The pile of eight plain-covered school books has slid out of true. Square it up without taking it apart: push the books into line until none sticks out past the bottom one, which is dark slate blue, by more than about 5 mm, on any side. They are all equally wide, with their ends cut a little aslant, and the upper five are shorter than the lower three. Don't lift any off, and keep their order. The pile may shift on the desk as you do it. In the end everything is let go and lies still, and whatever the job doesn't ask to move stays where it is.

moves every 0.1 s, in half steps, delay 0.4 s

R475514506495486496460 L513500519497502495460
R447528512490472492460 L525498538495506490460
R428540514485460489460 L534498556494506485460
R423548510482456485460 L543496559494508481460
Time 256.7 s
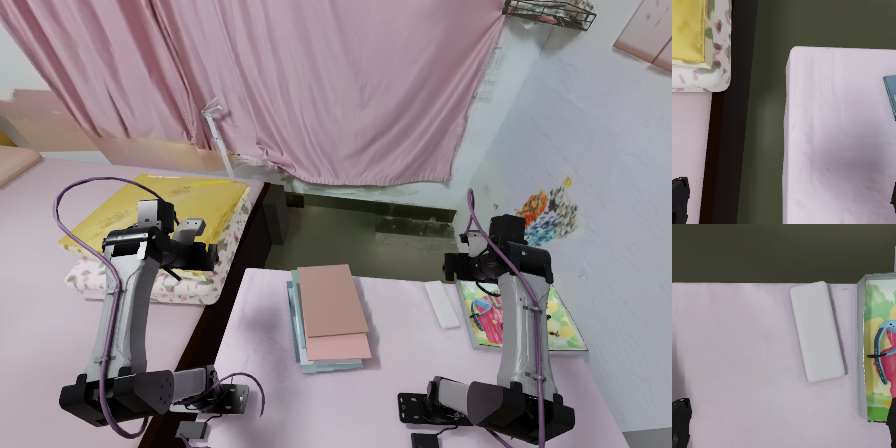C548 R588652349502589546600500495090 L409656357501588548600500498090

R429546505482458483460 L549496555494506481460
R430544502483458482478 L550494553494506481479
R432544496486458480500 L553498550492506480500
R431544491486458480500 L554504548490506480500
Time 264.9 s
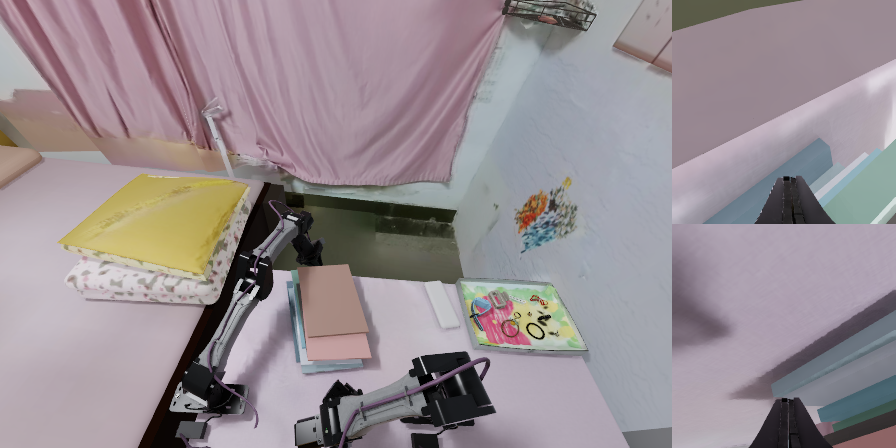C548 R516716290515583553421478557000 L493727392555578471581441494000

R496506501 L505492472488504498500
R497504501 L505490472488502498500
R498504499 L505496472487502500500
R501504498 L505498472487502500500
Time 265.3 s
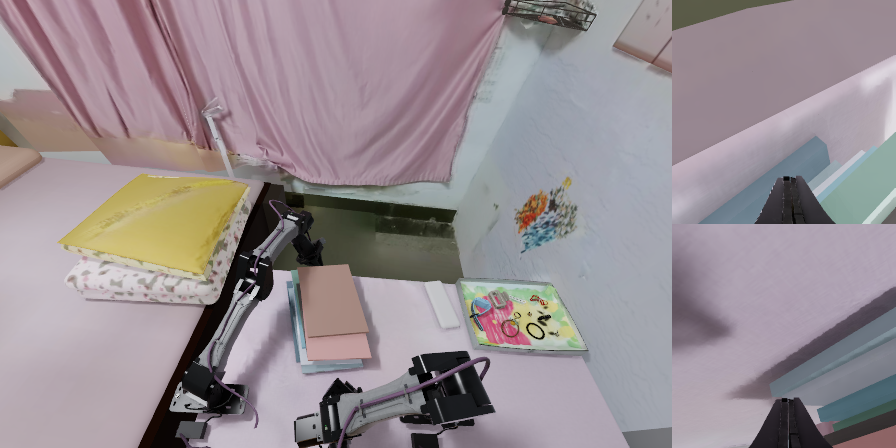C548 R516716291515583553421477557000 L493726392556578471580440493000

R501504498 L503492472487502500500
L503492472489502501500
L503492473489502501500
L503492473489502501500
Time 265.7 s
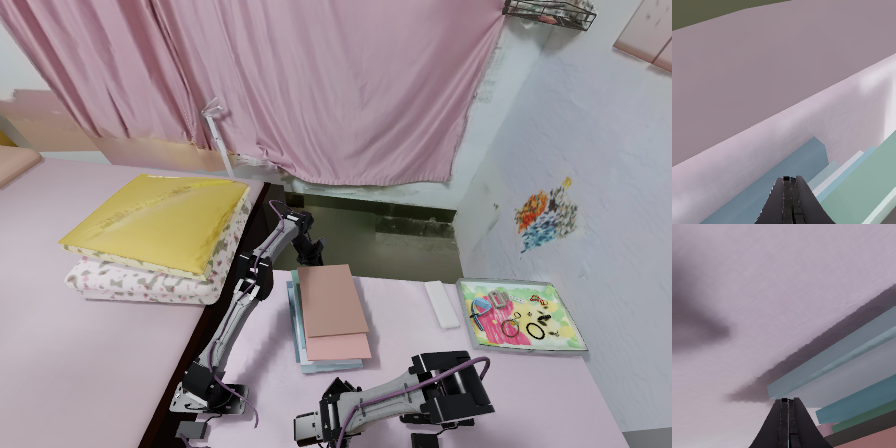C548 R515716291514584553422477558000 L494726392556578471580440493000

L503492473489502502500
L503492473489502502500
L503492473489502502500
L502492475489502502500
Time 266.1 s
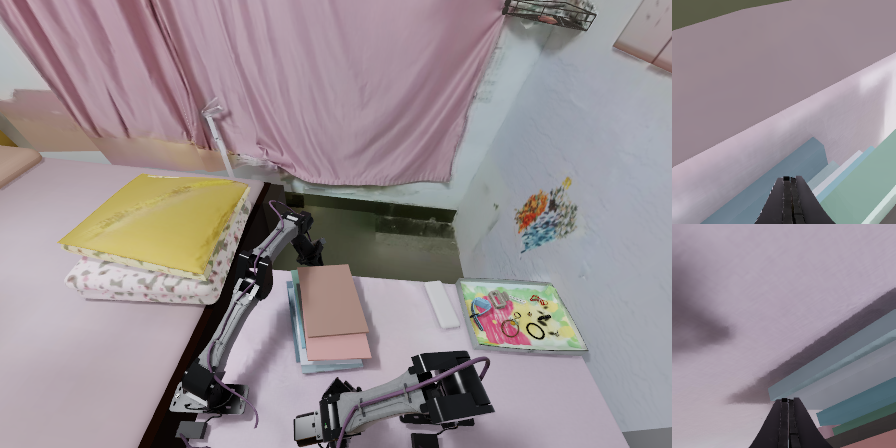C548 R515716291514584552422477558000 L494726392557577471579439493000

L502492475489502502500
L502492475489502502500
L504496476489502501500
L503500478489502501500
L503502478491502501500
L503502478491502501500
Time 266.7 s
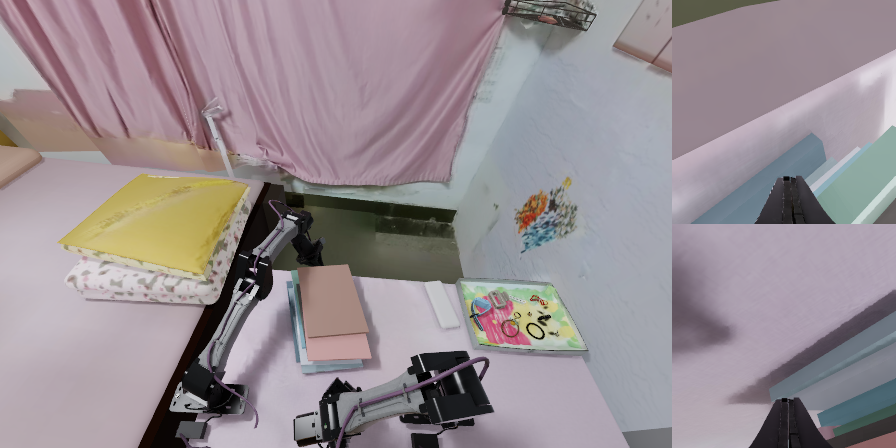C548 R515716291515584552422478558000 L493724392556577471579440493000

L503502478491502501500
L504502482493502502500
L503502484493502502500
L503502484493502502500
L503502484493502502500
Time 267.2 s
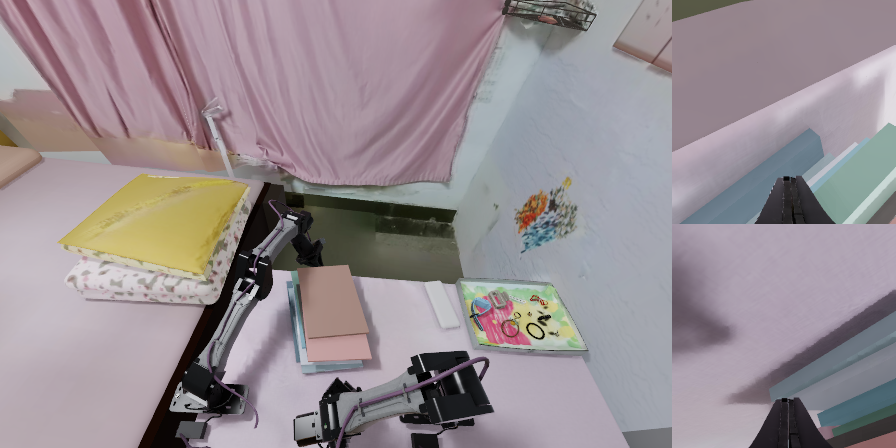C548 R515716291515584552422478558000 L493724391557577470579439494000

L503502484493502502500
L503502484493502502500
L503502484491502501500
L503502484493502502500
L501502484491502501500
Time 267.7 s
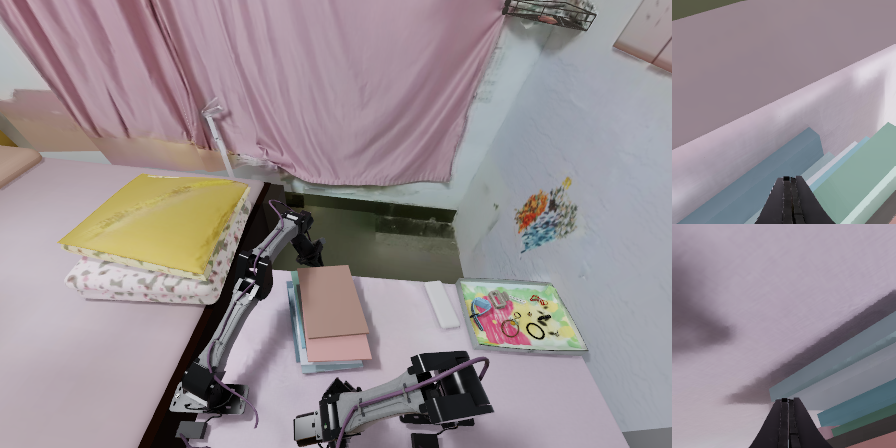C548 R515716291515584552422478558000 L493724391556577470579440494000

L497504484491500501500
L497504484491500501500
L503504459482502502500
L508500433473506504500
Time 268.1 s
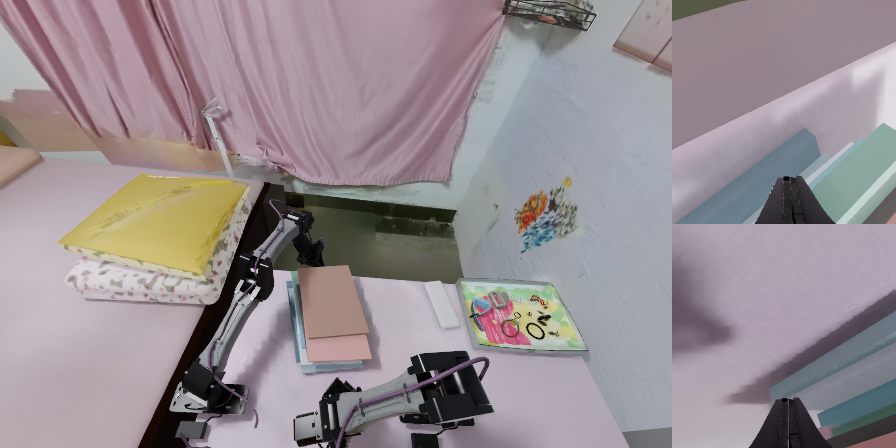C548 R515716291515584552422478558000 L494724391556577470579439493000

L512496415475506504500
L516492408479508506500
L519482405482506504500
L500500500500500500500
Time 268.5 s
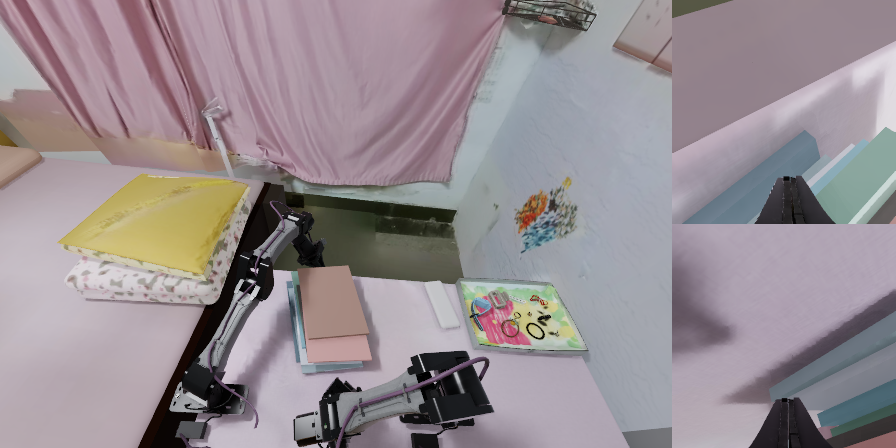C548 R515716291515584552422478558000 L495725389558575467578438495000

L500500500500500500500
L502500507
L502502507
L502502507
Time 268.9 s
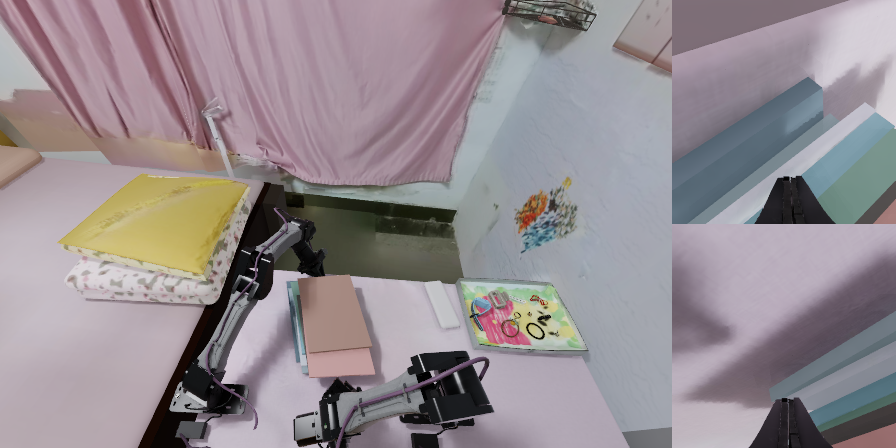C548 R515716291515584552422478558000 L495725378556571458579438501000

L501502509
R496500511 L516500535517500499500
R492500523 L529498563530498499500
R491500527 L537498578539498498500
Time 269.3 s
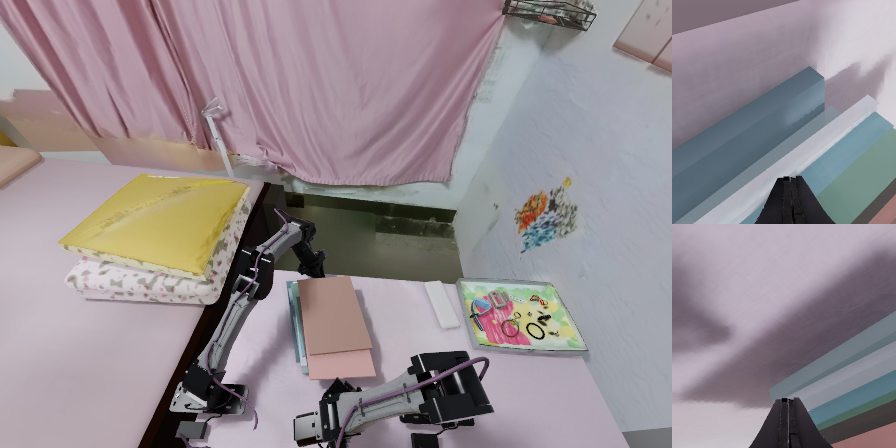C548 R515716291515584552422478558000 L495725378555571456579439502000

R488500517 L527502564537496498500
R489500509 L509508549530492498500
R489498502 L495512539526490498500
R489498502 L502500530526492498500
R500500500500500500500 L500500500500500500500
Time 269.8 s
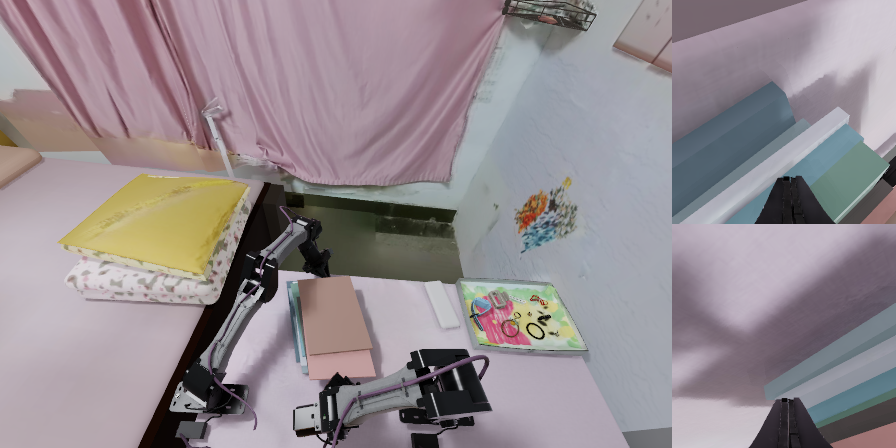C548 R515717294517584551422479559000 L501723379554573458579439496000

L500500500
hold
hold
hold
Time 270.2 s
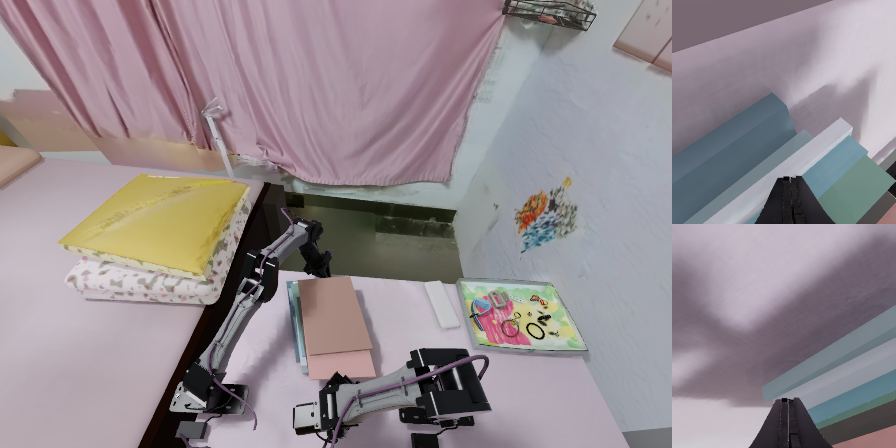C548 R515717294517584551422480559000 L501725379555573460579438497000

hold
R492498491501500503500 L503498491503500499500
R487496483503498503500 L505494480505500497500
R485496495 L505494480
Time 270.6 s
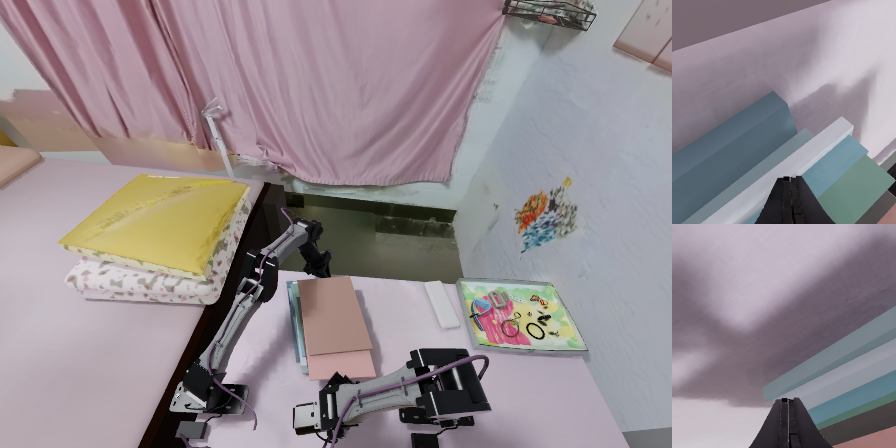C548 R515717294517584551422480559000 L501725378555573458579439498000

R484494509 L504496482
R480486533512500508500 L504496487
R474478550524500510500 L506496489
R470478570523500512500 L504496489
R467476586523500512500 L504496489
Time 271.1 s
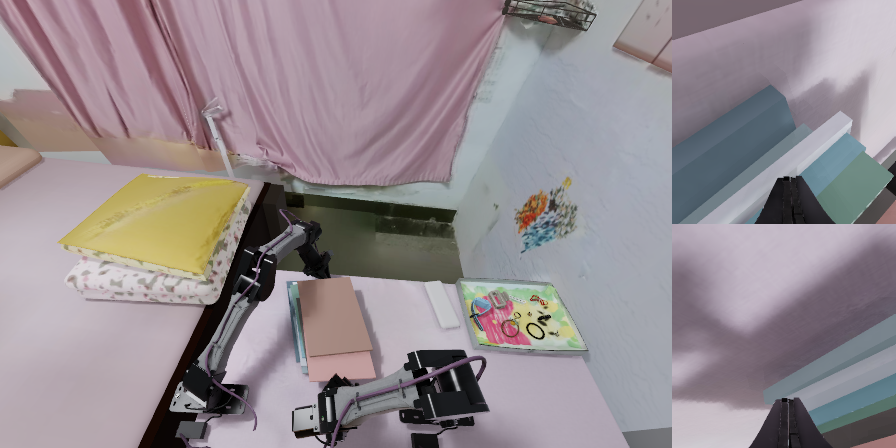C548 R515717293517584551421480558000 L501725378557572460578437497000

R464474602525500513500 L506496489
R458470612529498514500 L504496489
R460470592529496514500 L504496489
R454462598535496516500 L504496489
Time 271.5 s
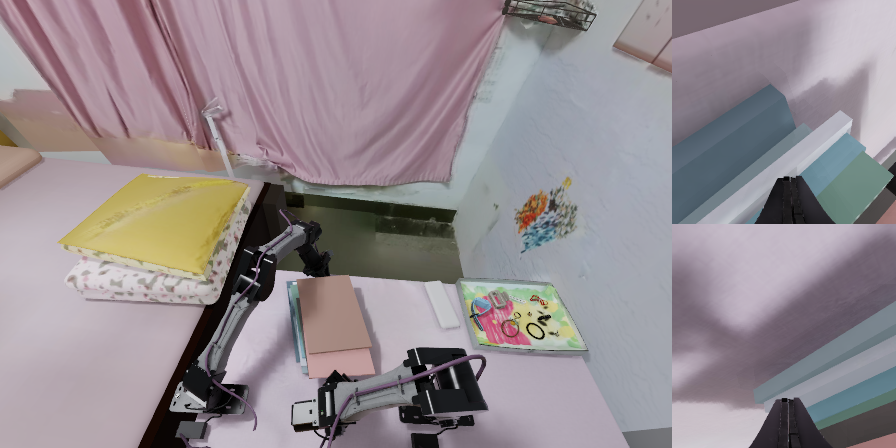C548 R514717298517584552422479559000 L501725378557572460578437497000

R452456604539498517500 L506496489
R450454610540500518500 L505496485
R449452614540502520500 L506496483499502504500
R451450595540500520500 L506496483
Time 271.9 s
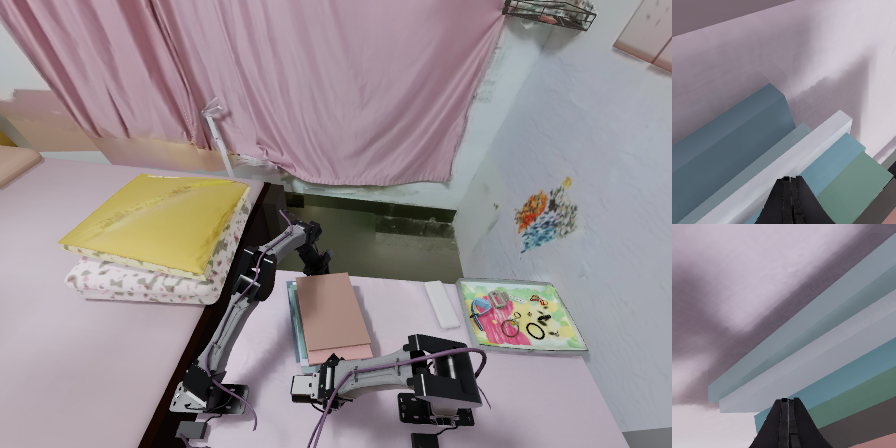C548 R513717307517583552423478560000 L501725377557572460578437497000

R448446590544502521500 L506494483
R448446590544506525500 L506494483
R448446590545508528500 L506494483
R448446590545510528500 L506494483
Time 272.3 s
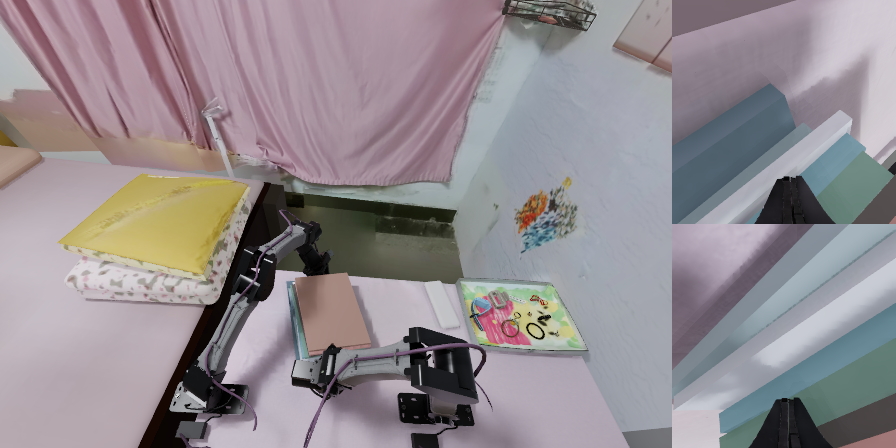C548 R512717312517583554421479558000 L501725377557572460577437497000

R448446590545510528500 L506496483
R451452564540508526500 L479494495
R452458535537508523500 L451494507
R454466510532506519500 L426494519501502504500
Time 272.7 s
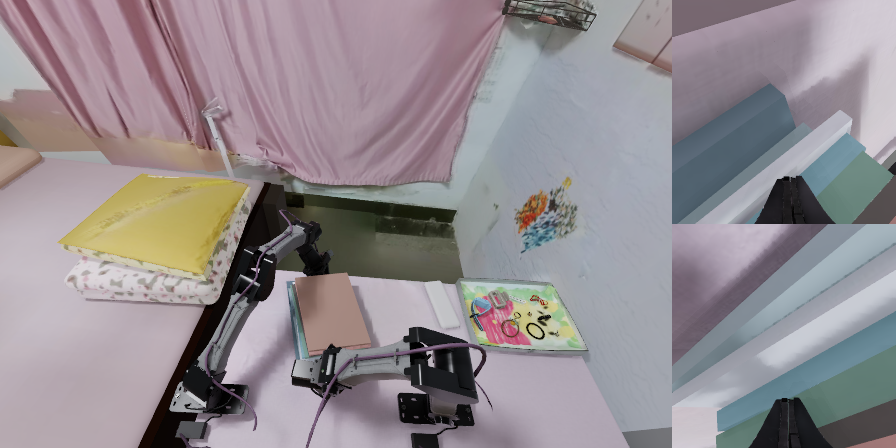C548 R512717312517583553420480556000 L501725377557572460577437497000

R456466511532504519500 L428494518
R462470487521502518500 L414500530501496504500
R470480464510502514500 L406506546509496505500
R478490440501502509500 L391510560513496506500
R489496450 L410514560517498506500
